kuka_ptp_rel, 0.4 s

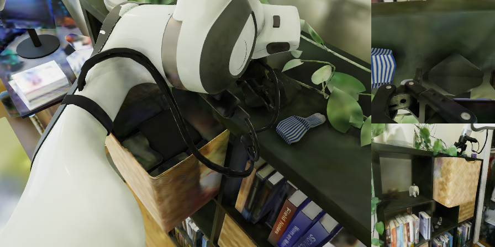R joints 106 -44 -76 -85 -58 101 28, 685 -76 514, 45 -5 -89, 11 99 0, 88. Camera 300 -300 906, 43 50 -75, 75 -66 0

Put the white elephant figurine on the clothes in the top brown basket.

PTP_REL {A1 -0.68, A2 1.19, A3 2.32, A4 1.76, A5 1.03, A6 -2.65, A7 -0.64}
